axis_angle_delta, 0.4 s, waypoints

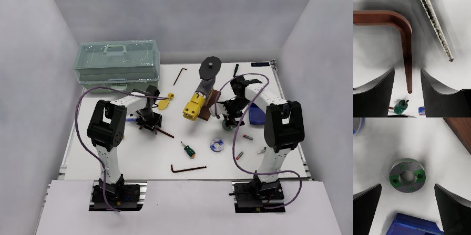R 328 -215 55, -9 36 -93, 96 28 2, 81. L 307 143 13, -2 -1 -100, 87 -49 -1, 40. Camera -167 25 946, 50 2 -87, -1 -100 -2

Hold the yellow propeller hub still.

right position: 0.3 2.1 5.5; rotation: 0.24 -0.02 -0.97 22.5; gripper: 8.1
left position: 0.0 0.0 3.6; rotation: -0.51 -0.43 -0.74 1.6; gripper: 4.0
